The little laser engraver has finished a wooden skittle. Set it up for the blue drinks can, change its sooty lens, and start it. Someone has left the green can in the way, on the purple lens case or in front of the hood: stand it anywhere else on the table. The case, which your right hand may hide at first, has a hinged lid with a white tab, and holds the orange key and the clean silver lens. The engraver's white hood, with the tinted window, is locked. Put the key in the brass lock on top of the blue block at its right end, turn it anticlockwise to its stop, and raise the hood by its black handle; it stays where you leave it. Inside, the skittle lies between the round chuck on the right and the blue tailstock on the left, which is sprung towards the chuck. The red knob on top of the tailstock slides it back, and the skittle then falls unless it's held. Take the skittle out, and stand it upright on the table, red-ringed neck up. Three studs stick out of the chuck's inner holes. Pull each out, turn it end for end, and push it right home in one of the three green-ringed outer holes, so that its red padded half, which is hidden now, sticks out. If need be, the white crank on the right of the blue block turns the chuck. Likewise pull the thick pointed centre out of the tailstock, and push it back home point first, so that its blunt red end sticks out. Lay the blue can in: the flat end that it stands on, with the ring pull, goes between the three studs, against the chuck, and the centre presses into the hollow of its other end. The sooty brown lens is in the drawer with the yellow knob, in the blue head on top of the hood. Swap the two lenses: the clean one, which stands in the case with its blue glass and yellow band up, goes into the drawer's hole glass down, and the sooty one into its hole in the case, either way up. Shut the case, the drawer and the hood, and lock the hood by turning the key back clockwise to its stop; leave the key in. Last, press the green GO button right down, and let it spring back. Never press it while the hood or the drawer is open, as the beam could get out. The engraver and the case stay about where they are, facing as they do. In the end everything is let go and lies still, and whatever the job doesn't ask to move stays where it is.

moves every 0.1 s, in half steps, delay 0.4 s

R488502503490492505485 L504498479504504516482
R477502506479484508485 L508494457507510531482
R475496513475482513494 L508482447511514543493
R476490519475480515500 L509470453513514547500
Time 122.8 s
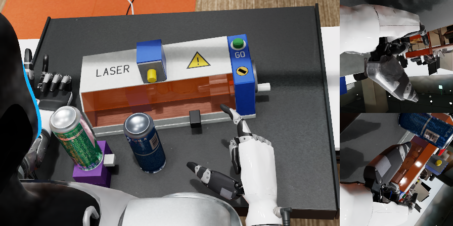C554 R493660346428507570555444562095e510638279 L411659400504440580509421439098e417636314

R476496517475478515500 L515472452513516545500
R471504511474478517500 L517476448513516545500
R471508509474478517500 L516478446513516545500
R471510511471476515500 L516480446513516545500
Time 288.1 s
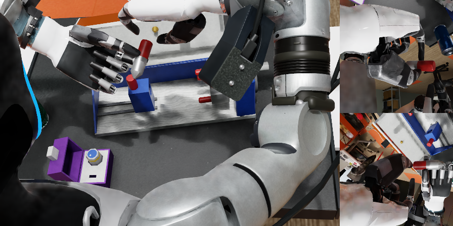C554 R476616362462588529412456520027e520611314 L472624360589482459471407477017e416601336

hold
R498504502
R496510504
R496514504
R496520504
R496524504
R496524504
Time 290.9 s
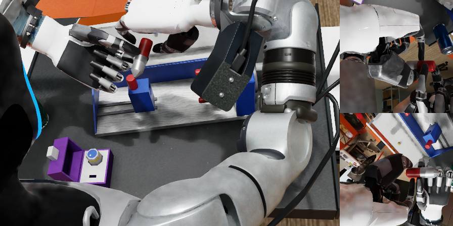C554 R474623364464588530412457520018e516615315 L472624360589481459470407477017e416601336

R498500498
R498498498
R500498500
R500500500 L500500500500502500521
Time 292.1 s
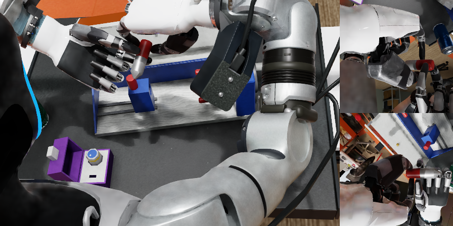C554 R473623364463589528412457521018e516615315 L473624360589481458470407477027e416601336

L475508511502500502500
L450516523504500504500
L447528528521500512500
L454538525534500519500
R499488494494516501490 L473536513540504520500
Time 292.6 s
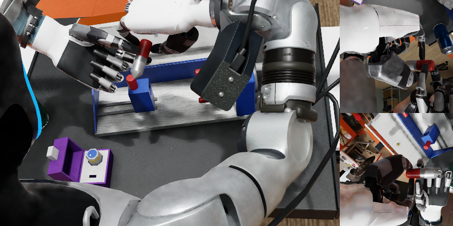C554 R473623364463588529412457520018e516615315 L472623360589480459469407478027e416600336

R499476490488530503490 L491530509542506518500
R496466482485540506490 L497526508542506518500
R496460484485542506490 L499524510542504518500
R497474488485544506490 L499522510544504517500
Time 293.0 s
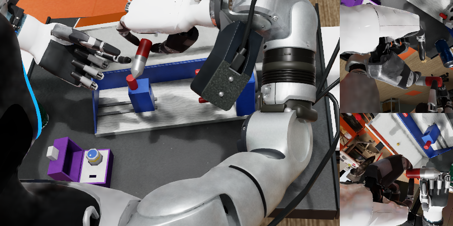C554 R473623364464589529413457523018e516616314 L463630365591496458479409463027e412600335

R495488494487546507490 L497522512544504517500
R497512506491550507490 L495520515544504517500
R498524516495550509490e482538478 L496520519544504517500
R497546526499550508490e475548468 L494520521546504517500
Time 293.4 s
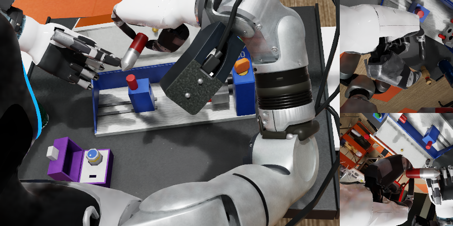C554 R472616362468590530422457546018e517621310 L461636367589518457489419442027e406603333

R495558533503548508490 L493522525546504519500
R498568534509546509490 L491520527546504517500
R506574536513542509490 L493518527544504517500
R507556525510530503490 L494510523534502513500
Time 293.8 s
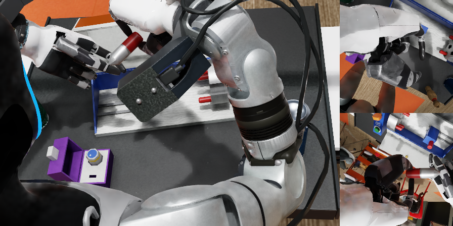C554 R471620363471590534441456567018e513627306 L459642369584538462496434425027e402606330

R510554523512524503490 L494506523531502511500
R512564523515524506490 L490510523531500511500
R514576519513524509490 L490514523532502513500
R516572518515522508490 L492512523532502513500
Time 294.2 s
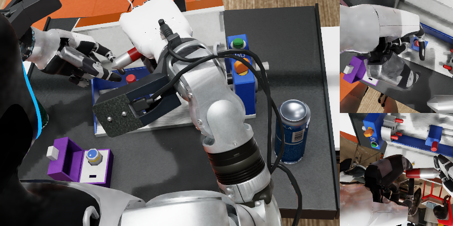C554 R471631369474586545462449577018e506636297 L458646371578555470499452412027e399609328

R518572516517518508490 L491512525532502513500
R520578516517518508490 L490514523534502513500
R509554507511510505490 L494506519525500509500
R509556507511510507490 L494504519525500509500
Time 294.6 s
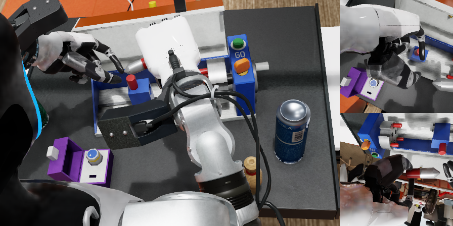C554 R474642373477580555477441577018e502640288 L457650374573564478501466406027e398611327

R511562507513512509490 L492506523527500511500
R515580508513514511490 L492512523530502513500
R511560505509510505490 L494506521523502510500
R502534498 L499516524529502511500
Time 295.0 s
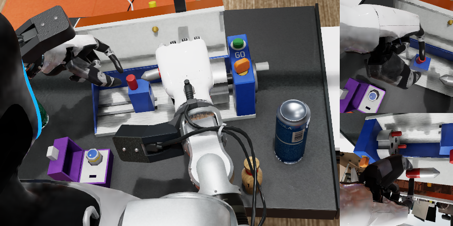C554 R478653377478574564487433573018e499642284 L455653376569571486502479402027e397613325

R491506495 L501524528535502512500
R487498495 L501520524531502511500
R487498495 L504514520523502508500
R487498495 L508514515515500505500
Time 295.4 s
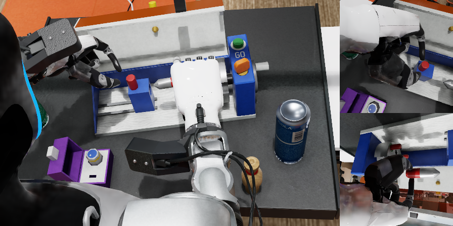C554 R482664378480569569497429570018e497642284 L454656379563577495502492400027e397615324

R485498495 L509516513510500503500
R487498495 L505510514508500503500
R489500495 L505506512508500501500
R492500497 L507506509506498499500
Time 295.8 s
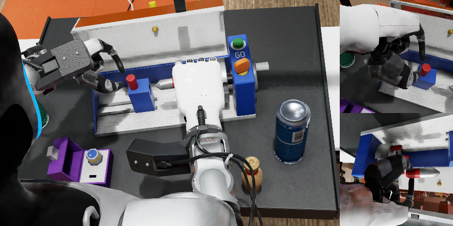C554 R482663378480569570497428570018e497642284 L455661381559581504501505400027e398618323

L511504509506498499500
L509508507
L507506507
L503500508
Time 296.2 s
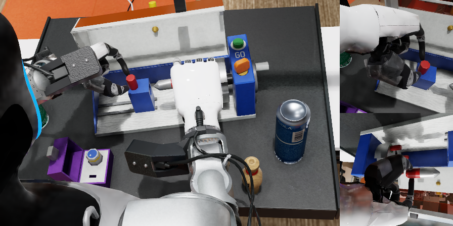C554 R481663378480569570496428569018e496642283 L457664382558581505501506400027e400619324

L503496506
L501494506506500499500
L501494506
L503494506
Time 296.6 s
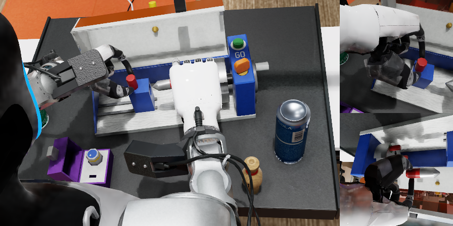C554 R481663378480569570496428569018e496642283 L458666382558582506501506400027e402620324

L501494506
L500494504
L500494504
L502494502
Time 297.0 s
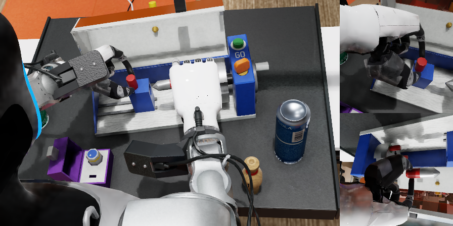C554 R481663378480569570496428569018e496642283 L458666382557582506501507400027e402621324

hold
hold
hold
hold
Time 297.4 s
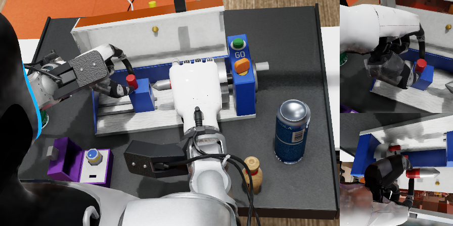C554 R481663378480569570496428569018e496642283 L458665383558581508501508400027e402621324

hold
L500502500500500500470
L500502500500500500470
L500500500500500500487
L500500500500500500487
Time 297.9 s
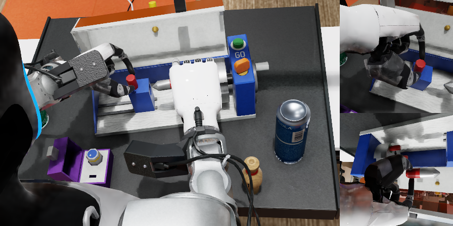C554 R481663378480569570496428569018e496642283 L458665383558581508501509400027e402621324

L500500500500500500487
hold
R489512507494500501490 L486500501
R475524515488500501490 L472500501
R468536519482500500490 L462500498
R470538517482498500490 L460500498
R481528512488498499490 L472500499
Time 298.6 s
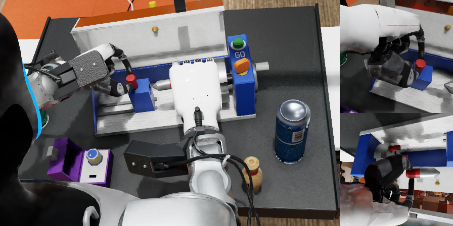C554 R481663378480569570496428569018e496642284 L458665383558581508501509400017e401621323

R481524510490498499490 L476500501
R481520510490500499490 L474500501
R481518512490500499490 L472500501
R489512507494500499490e497496514 L480500500e489496495
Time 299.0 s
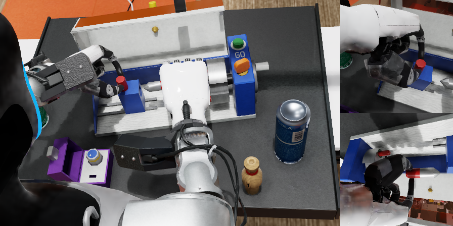C554 R476668381479574564496434575018e493642288 L453665382558581508501509400017e398620322

R490510505496498498490 L484500502
R486508505496498498490 L486500501
R490504505e501498510 L488500501e496498496
R490504505 L488500501
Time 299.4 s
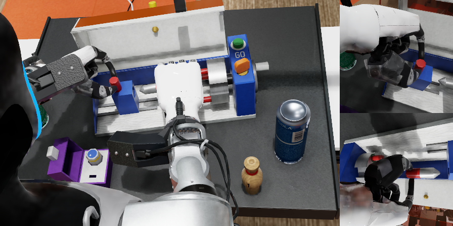C554 R473671383479577560496438578018e492641291 L450665382558581508500509400017e396620321

R490502505e503498510 L490500501e496498498
R491504507496500502490 L490500501
R485504506 L490500501
R490504505 L490500501
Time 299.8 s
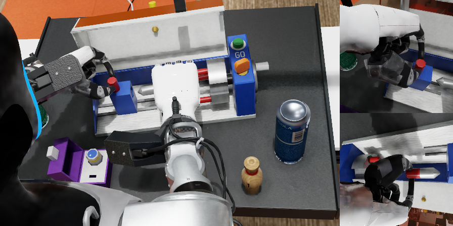C554 R472672383480578559495439579018e492641292 L449665382558581508500509400017e396619320

R492502505 L492500501
R494496505 L490500501
R494496505 L490500501
R494496505 L490500501
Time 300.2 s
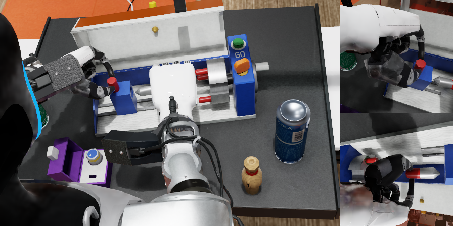C554 R470674383479579557496441580018e491641293 L449665382558581508500509400017e396620320

R496496504 L492500501
R496496502 L492500501
L492500503
L492500501
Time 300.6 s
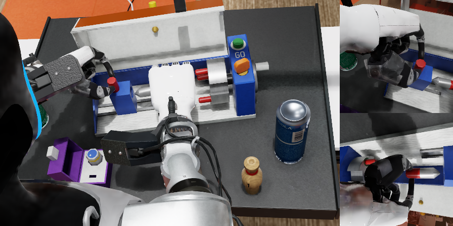C554 R470674384479579557496441580018e491640293 L449665382558581508500509400017e395620320

Re504498504 L492500501e498498500
R494498501498500500490 L494500501
R488498501 L494500503
R494500501e500498504 L494500503e498498500
R492500501 L494500501
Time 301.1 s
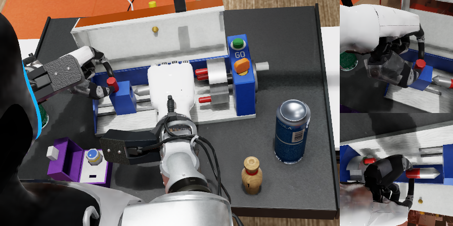C554 R470673384479579557496441580018e491640294 L449665382558581508500509400017e395619320

R494502499e504498504 L494500503e498498500
R494502499 L496500502
R494502499 L496500502
Re500500502 L496500500e500498500
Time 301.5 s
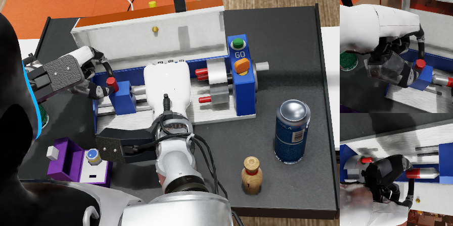C554 R468673384479579557496441581018e491640294 L449665382558581508500509400017e395619320

R494502501 L496500500
R490502501
R496504500e498498504 Le500500500
R496502500
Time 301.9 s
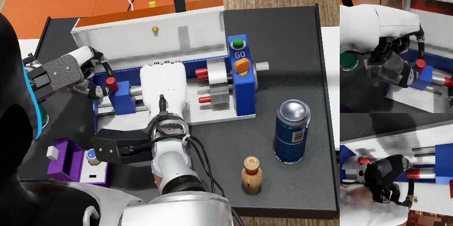C554 R466673384478580557496441581018e491640295 L448665382558581507501509400017e395619320

R490500499500498500490
R494500501e500498502 Le500500500
R488500501
R490500501e500498504 Le500500500
